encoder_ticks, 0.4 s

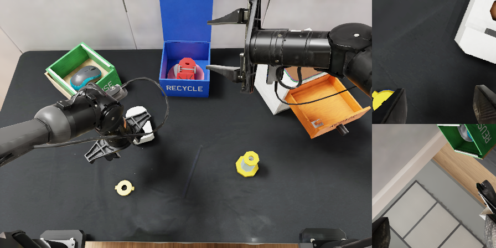R joints 15 90 -67 79 48 33, 366 -46 313, 38 86 -34, -71 4 -70, 75. L joints -34 94 -52 6 49 -77, 251 164 97, 9 3 -100, 64 -77 4, 52. Camera -1 -5 718, 44 3 -90, 0 -100 -3
2214,3076,1283,2942,2594,2426,75,1661,3121,1452,2116,2608,1177,52

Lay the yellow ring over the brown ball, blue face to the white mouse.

2214,3076,1283,2942,2594,2426,75,1627,3034,1600,2069,2582,951,53
